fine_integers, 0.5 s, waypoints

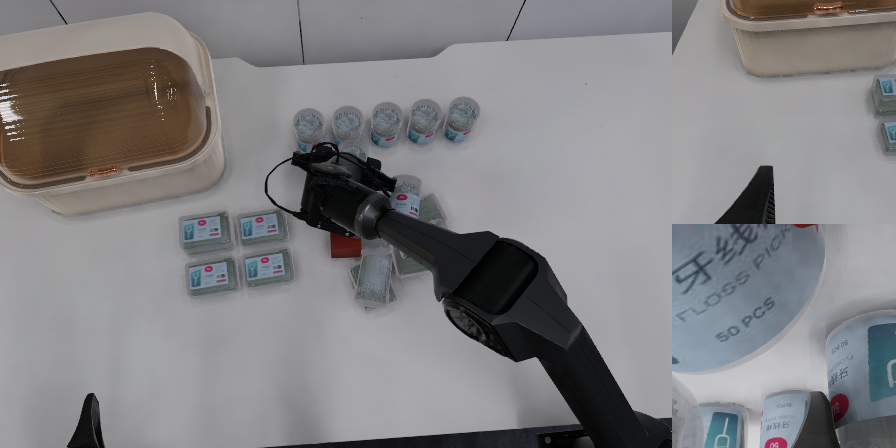R 483 -33 43, 56 -23 -79, 38 93 -1, 55. L 111 325 286, 85 9 -53, 8 -100 -3, 99. Camera 85 28 845, 34 -3 -94, -9 -100 0
48348,-3298,4252,4749,24485,-1703,5463,11056,32527,28645,-26839,-821,-14946,9940

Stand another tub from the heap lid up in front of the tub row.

47418,-3196,8117,4889,24406,-1552,6458,11059,32526,28650,-26839,-822,-14948,9940
